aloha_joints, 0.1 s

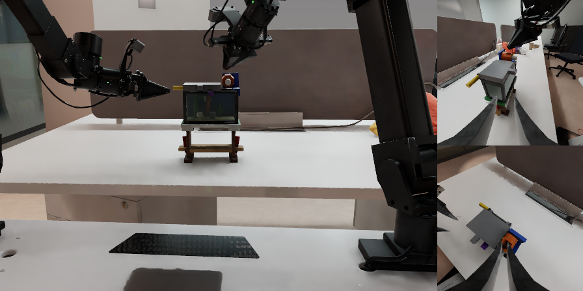R joints 28 110 106 -37 -6 -9, 471 -33 237, 60 44 -67, 62 -78 4, 8. L joints -4 100 57 22 59 22, 420 114 181, 38 -91 -18, -92 -38 -2, 29. Camera -474 -85 264, 97 8 -23, 8 -100 0
[-0.069, 1.746, 0.989, 0.391, 1.034, 0.384, 0.33, 0.486, 1.913, 1.850, -0.644, -0.113, -0.162, 0.10]

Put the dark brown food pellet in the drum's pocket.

[-0.069, 1.746, 0.989, 0.391, 1.034, 0.384, 0.34, 0.484, 1.911, 1.839, -0.635, -0.115, -0.162, 0.00]
